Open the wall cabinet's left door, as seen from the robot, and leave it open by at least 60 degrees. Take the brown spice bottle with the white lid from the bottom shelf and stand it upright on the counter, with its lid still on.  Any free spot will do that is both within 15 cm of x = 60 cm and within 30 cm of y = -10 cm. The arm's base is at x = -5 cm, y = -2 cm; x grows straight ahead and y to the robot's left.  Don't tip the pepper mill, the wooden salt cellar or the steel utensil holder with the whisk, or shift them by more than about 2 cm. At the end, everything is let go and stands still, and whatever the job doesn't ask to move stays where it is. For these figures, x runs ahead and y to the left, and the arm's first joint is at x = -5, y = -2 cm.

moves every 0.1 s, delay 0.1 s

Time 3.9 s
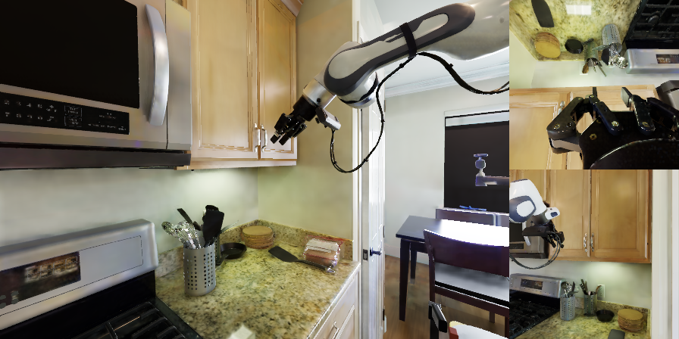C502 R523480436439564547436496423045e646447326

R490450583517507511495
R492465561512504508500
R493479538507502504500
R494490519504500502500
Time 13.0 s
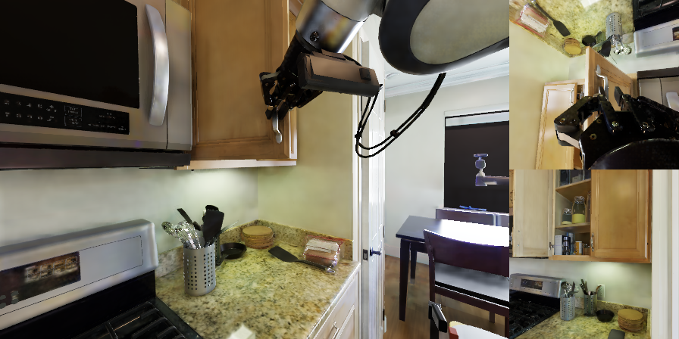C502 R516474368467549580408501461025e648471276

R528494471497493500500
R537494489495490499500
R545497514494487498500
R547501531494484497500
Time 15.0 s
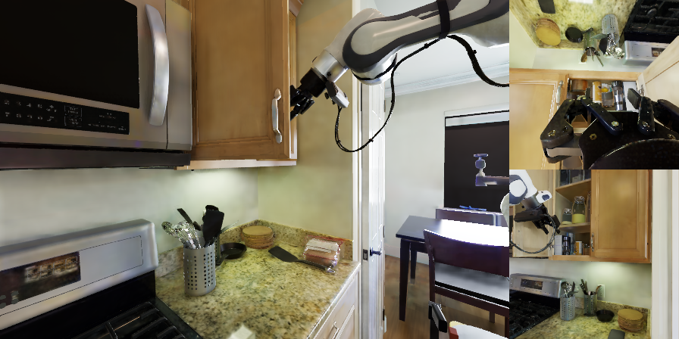C502 R525465426437563546441499419073e656449325

R428494559499495497500
R429495559499495496500
R429496558498495495500
R428496558498495495500
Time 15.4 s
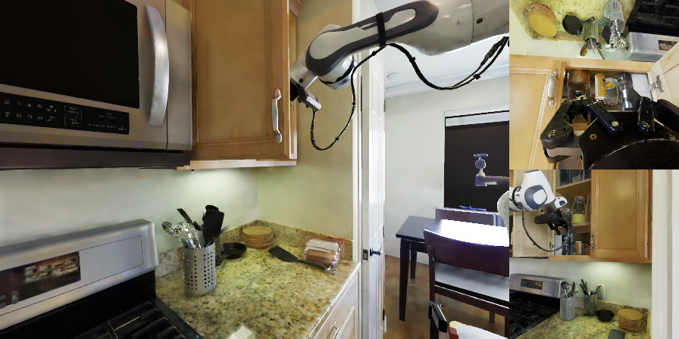C502 R509463442437564543443499418073e637446338

R443497542499496496500
R457499526500496497500
R472501511501497498500
R482501503500497498500
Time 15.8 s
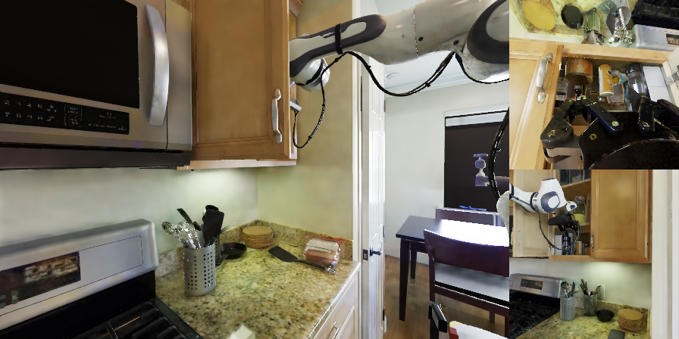C502 R497462455438566542444499417073e621448347

R489501499500497498500
R490503498499497498500
R491504499500497499500
R492505500
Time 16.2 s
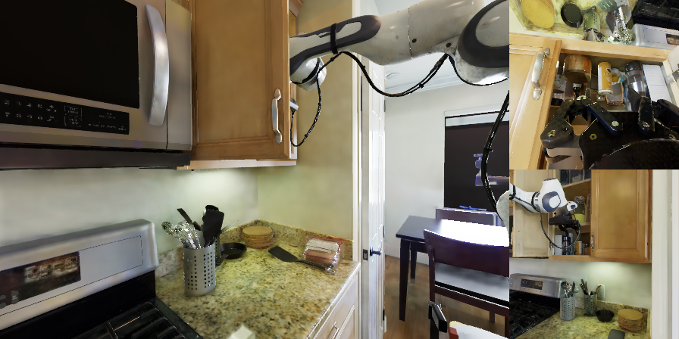C502 R495461455438567541445500417073e618449348

R495504501
R498502501
hold
R501498500
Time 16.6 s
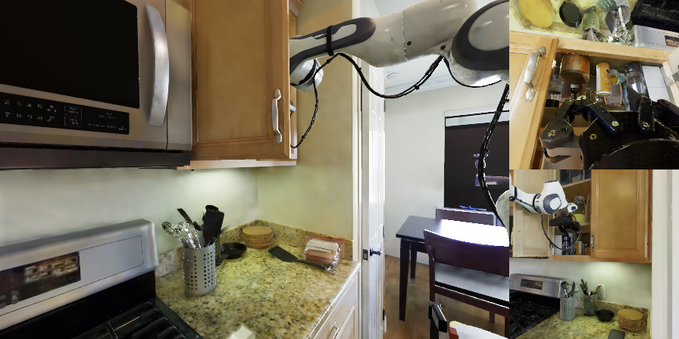C502 R493463455438567540446500416073e616450349

R502499499
hold
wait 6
R488510506
R475519513500499500500
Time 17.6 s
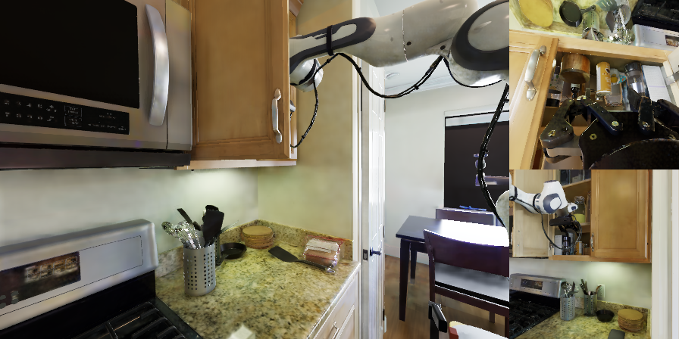C502 R493463455437567540446500416073e616450350

R462528520500498500500
R452532527
R451527530501498500500
R455520531
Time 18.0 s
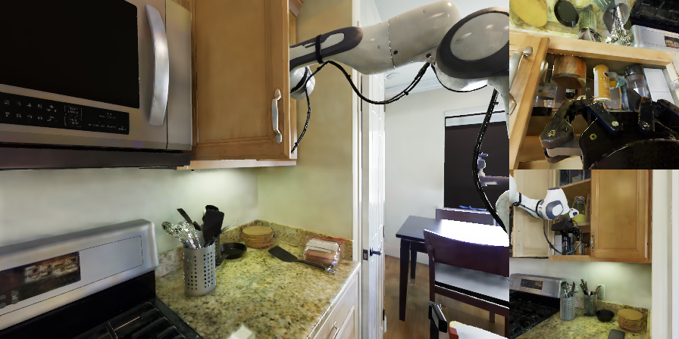C502 R485470457437568537448499415073e610452352

R460511531
R463506529
R464505527
R465507525
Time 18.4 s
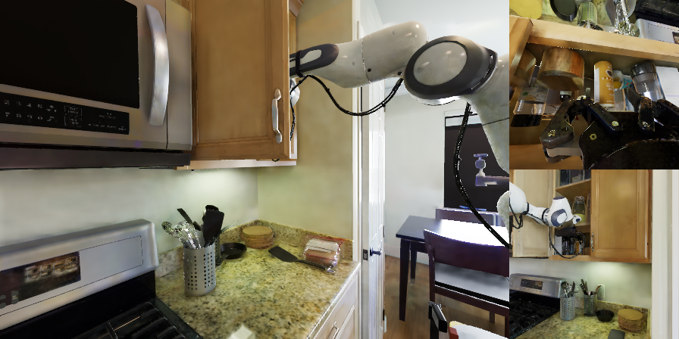C502 R475475464436567538449500414073e600458358

R474506520
R482504516
R489501512
R494499508
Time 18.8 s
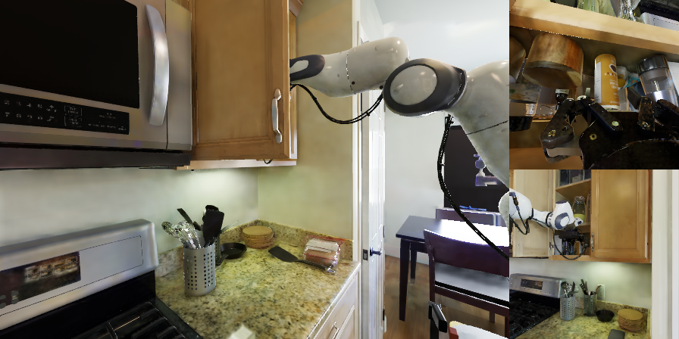C502 R469477468436567539449501414073e594464363

R496499506
R497501505
R497502505
R497502504
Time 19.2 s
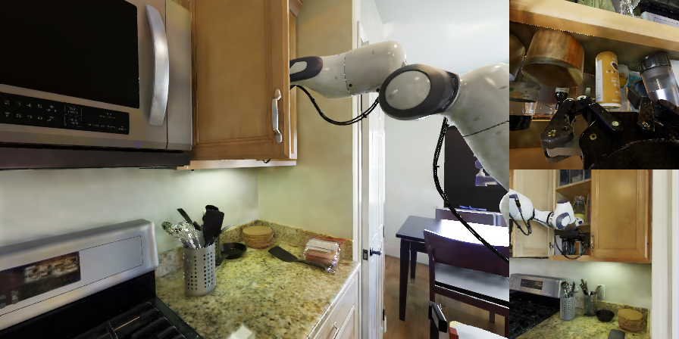C502 R468477469436567538449501414073e592466365

R498501502
hold
hold
R501499498
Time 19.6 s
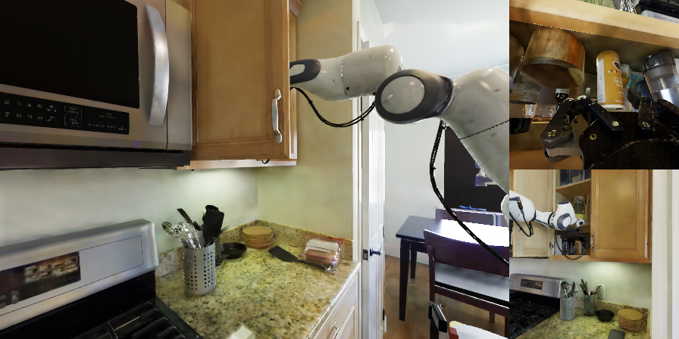C502 R467477470436567538449500414073e592467366

R501499498
hold
hold
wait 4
R501500499500500500460
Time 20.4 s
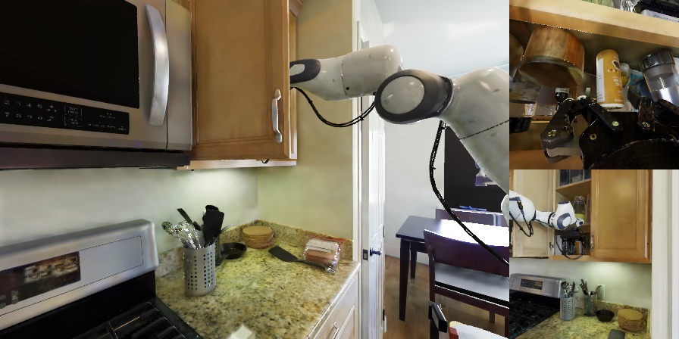C502 R467477470436567538449500414073e591467366

R501500499500500500460
R501500499500500500460
R501500499500500500460
R501500499500500500460
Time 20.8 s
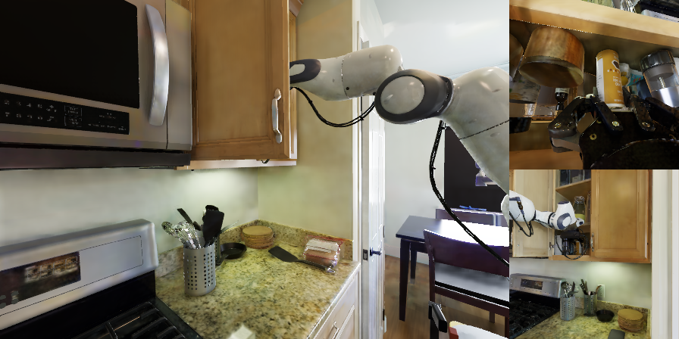C502 R467477470436567538449500414047e591467366

R501501499500500500460
R501501499500500500460
hold
hold
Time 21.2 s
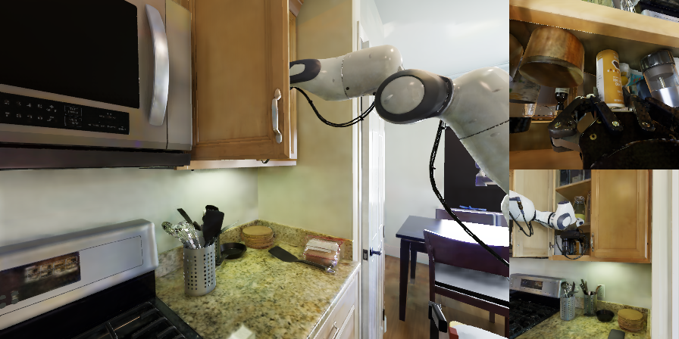C502 R467477470436567538449500414047e592467366

hold
hold
R504494498
R507487496
R523485487
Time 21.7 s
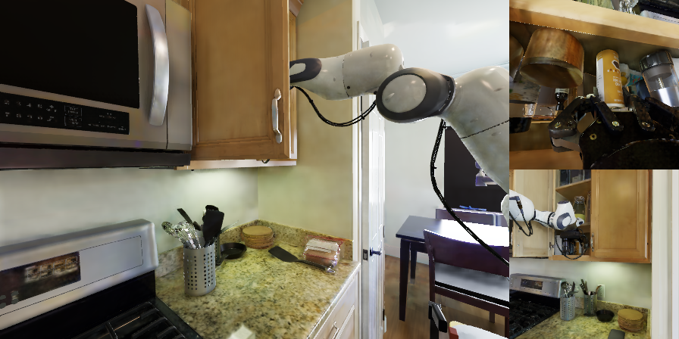C502 R468476469436567538449499414047e593465364

R538485478
R554489470
R564492466502501499490
R574497465502507498490
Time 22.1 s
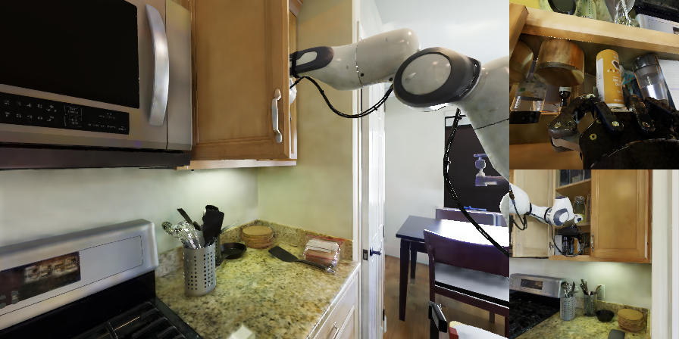C502 R476472464436567537448498414047e600459359

R580501466502514499490
R579514469501518500490
R576525472501520501490
R558548482501515501490
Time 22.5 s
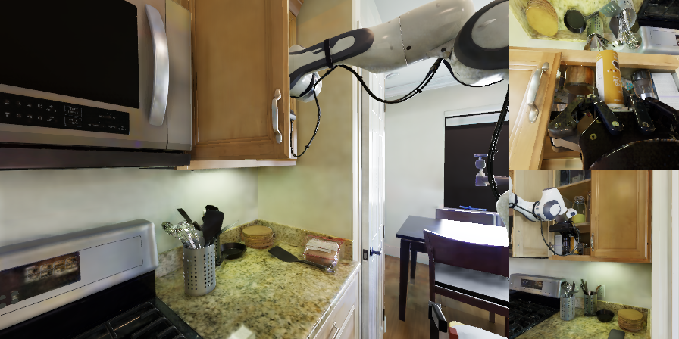C502 R499474455445568548435501424047e620449347

R540566491501509502490
R522577500501505502490
R513582509502503502490
R509580517503503502490
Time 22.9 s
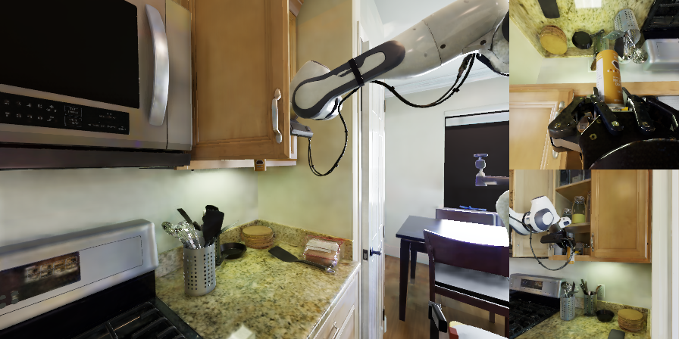C502 R509494450448569550430500428047e630446342

R506577522503504502490
R502575528503504502490
R497574532503504502490
R493574536503504502490
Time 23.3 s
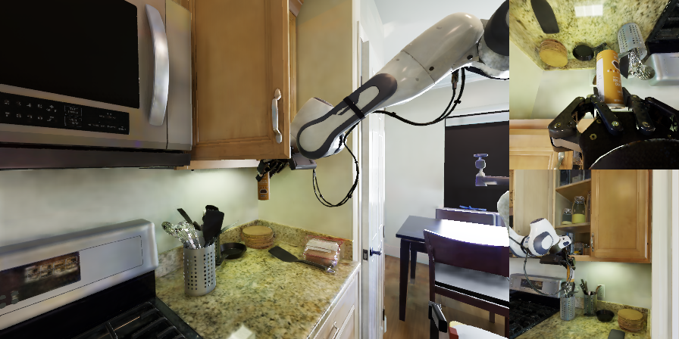C502 R512521451449569551429499429047e625447345

R489574539504503501490
R486575542504502501490
R484576543504502501490
R483576545504502502490
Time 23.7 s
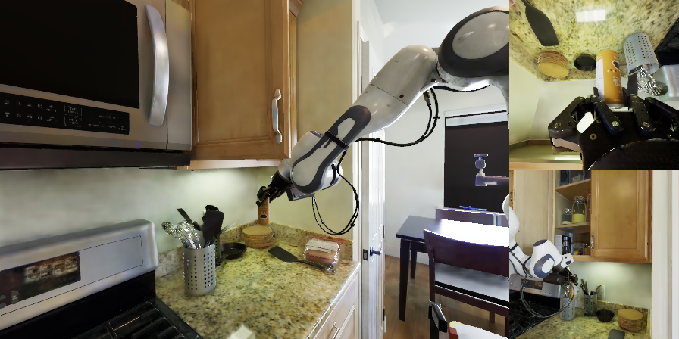C502 R511549456450570552427499431047e610454355

R481576548504503502490
R479577547503503502490
R478579546503503503490
R479572542503502503490
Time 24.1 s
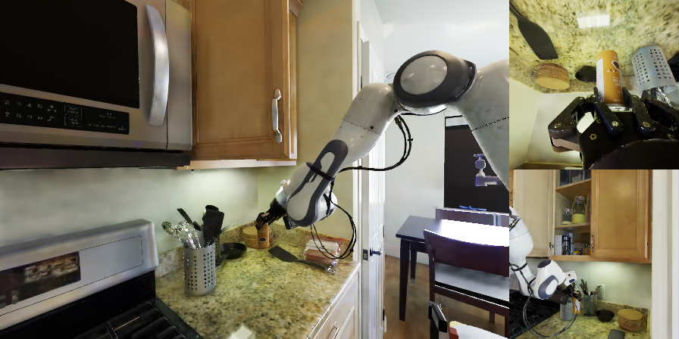C502 R510570461452570553426500432047e599463367

R482566538503502503490
R484560533503501503490
R486556529504501504490
R487537526504501504490
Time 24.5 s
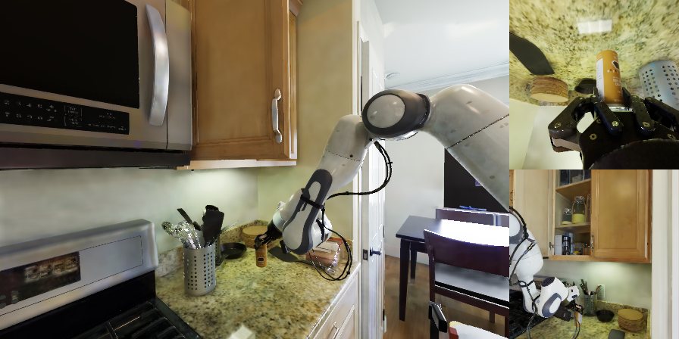C502 R508593465452570553426500433047e589477377

R489521525503501503490
R489506524503501503490
R490497523503501503490
R492494522503501503490
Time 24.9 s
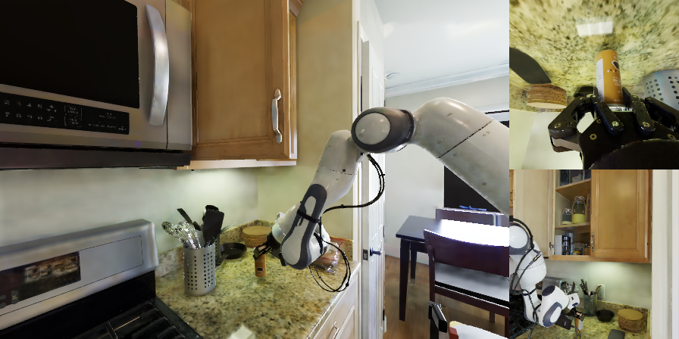C502 R507600466452569553426500433047e586483381

R493496520502501503490
R495499518502501502490
R496500513
R496501508
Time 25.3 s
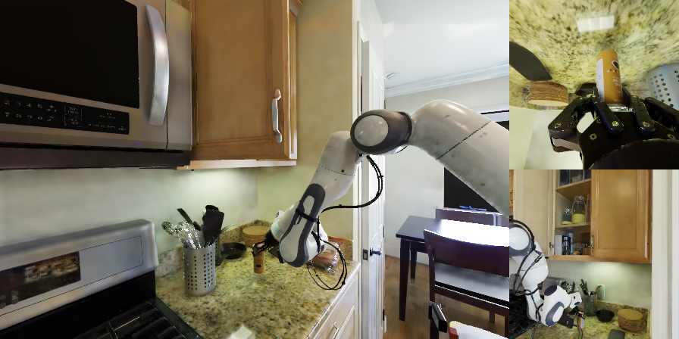C502 R506599470451568555425500434047e587484382

R496500502
R497499499
R499498498
R501498498
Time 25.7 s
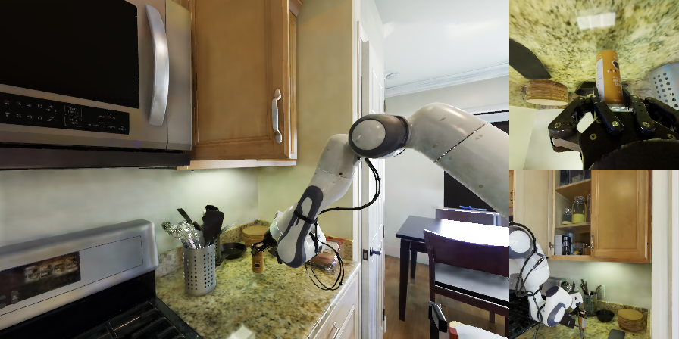C502 R505599472450567555425500433047e586486383

R502499499
R502499499
R502499499
R502499499
R502499499
R502499499
R502499498
R502504498
R502509498
R502514498
R501519498
R501518499
R499516500
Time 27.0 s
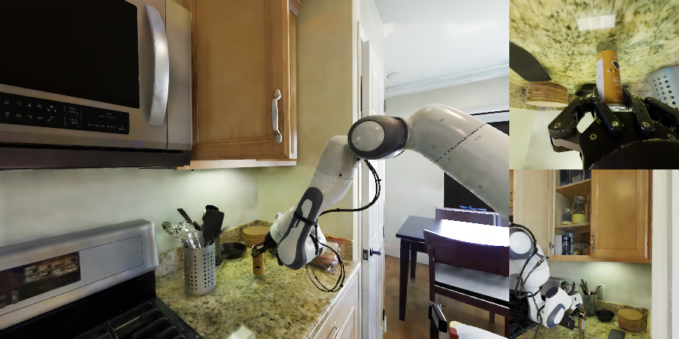C502 R506601471451568555425500433047e586487384

R498511501
R497507502
R496504503
R496503503
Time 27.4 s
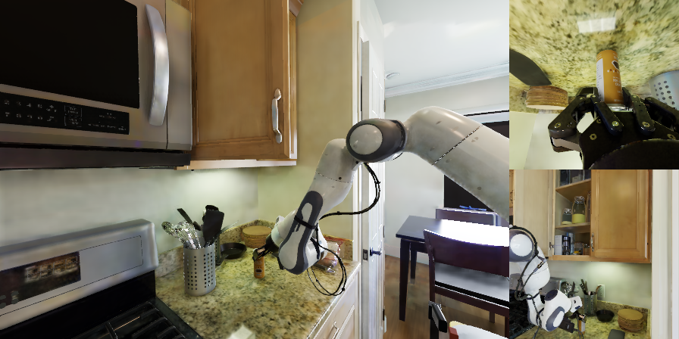C502 R507604470451568555425500433047e585488384

R496503503
R496503503
R496503502
R497502501
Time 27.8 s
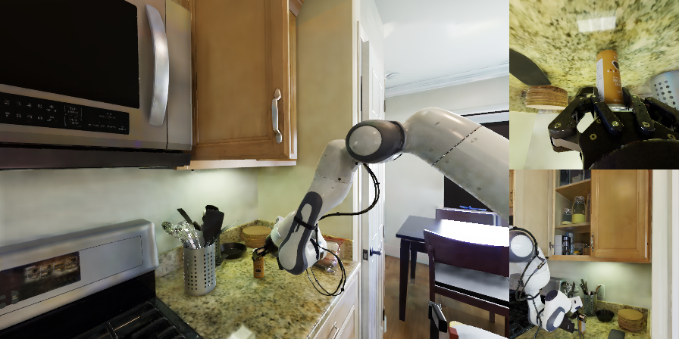C502 R506605471451567555425500433047e585489385

R498501501
hold
hold
hold
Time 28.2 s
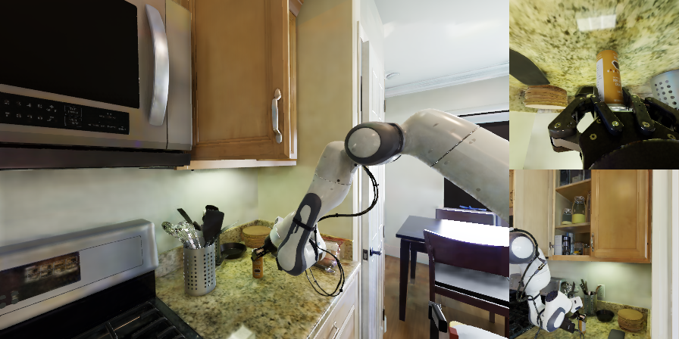C502 R505605472450567556425500433047e584490385

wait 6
R501501499500500500526
R501501499500500500526
R501501499500500500526
R501500499500500500517
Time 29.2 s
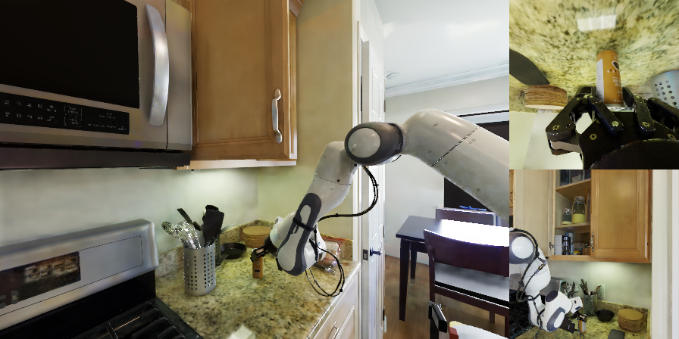C502 R505605472451567556425500433060e584490385

R501500499500500500508
hold
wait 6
R507483493500500500505
R513467486500500500505
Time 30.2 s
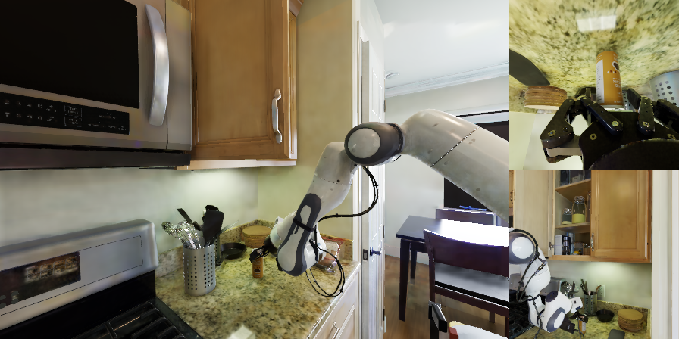C502 R505605471451567556425500433073e585489385

R519453480499500500508
R524442475499500499505
R527438471498500499509
R530438469498500498505
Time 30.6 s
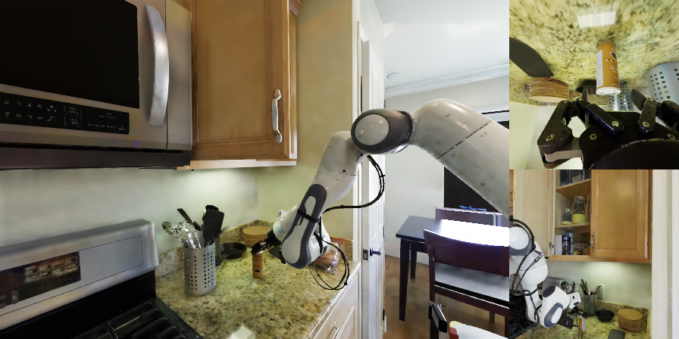C502 R509592468449565557425500433084e589480380

R525457474497500498500
R519475480497500497500
R512490486497500497500
R508498491497500498500
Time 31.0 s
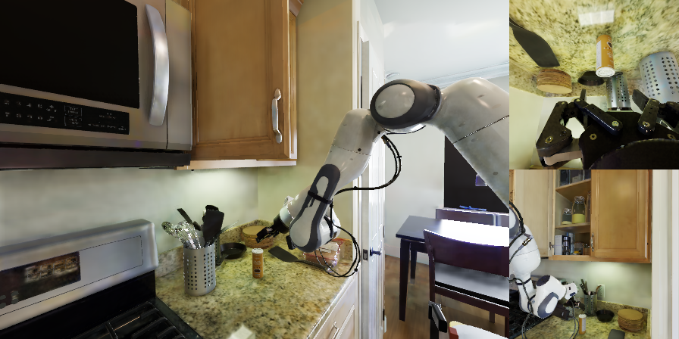C502 R514581463450565557425500433088e595470374

R504501495
R503500497
R501497498
R501496499
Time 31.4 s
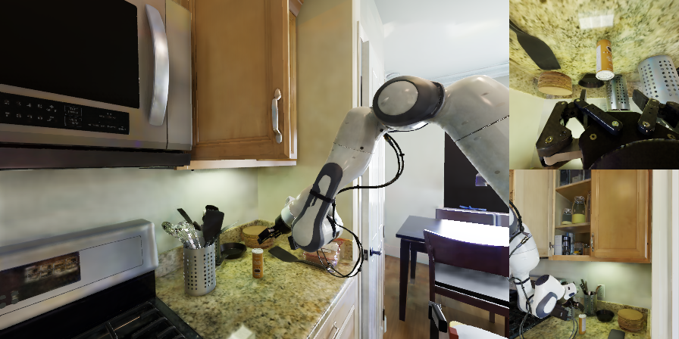C502 R515582462450567556425500433088e595469373

R500496499
R500498499
hold
hold
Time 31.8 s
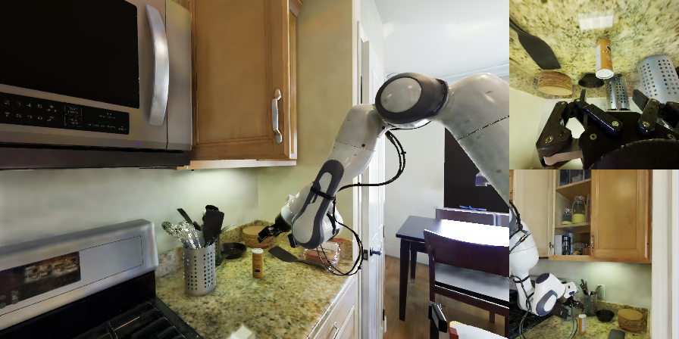C502 R515581461451567555425500433088e596468373

hold
hold
hold
hold
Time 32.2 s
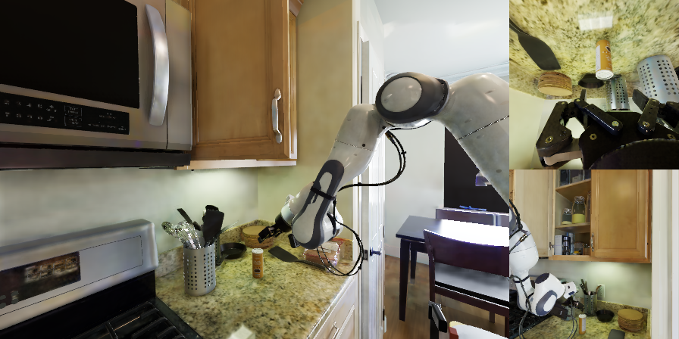C502 R515581461451567555425500433088e596468373

hold
hold
hold
hold
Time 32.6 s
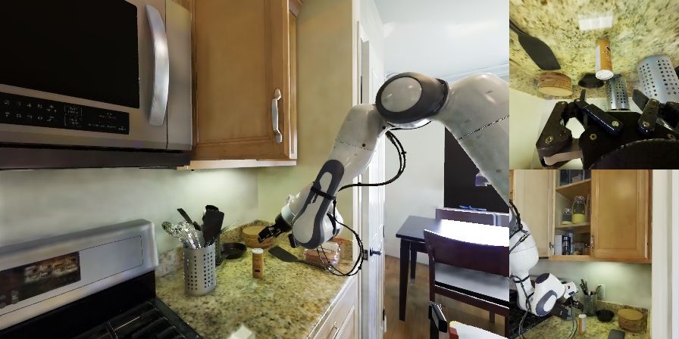C502 R515581461451567555425500434088e596468373

hold
hold
hold
hold
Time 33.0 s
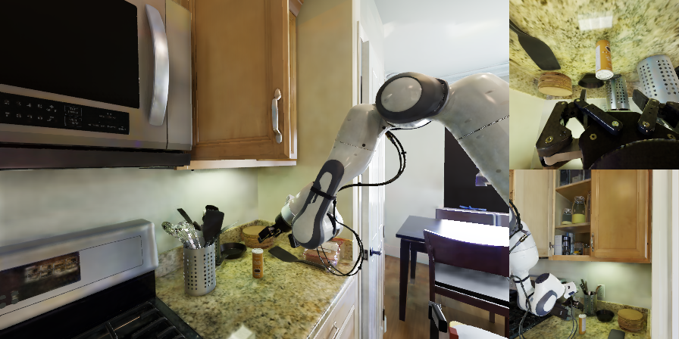C502 R515581461451567555425500434088e596468373

hold
hold
hold
hold
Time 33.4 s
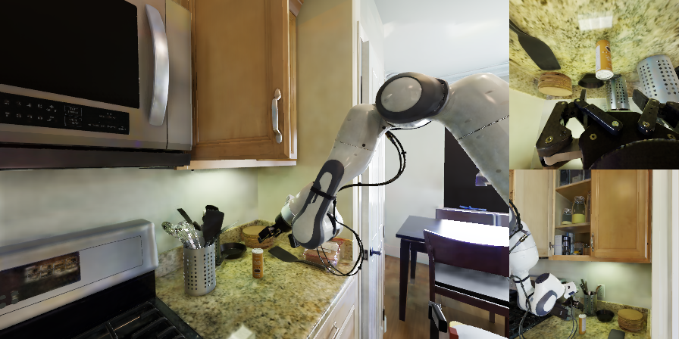C502 R515581461451567555425500434088e596468373

done
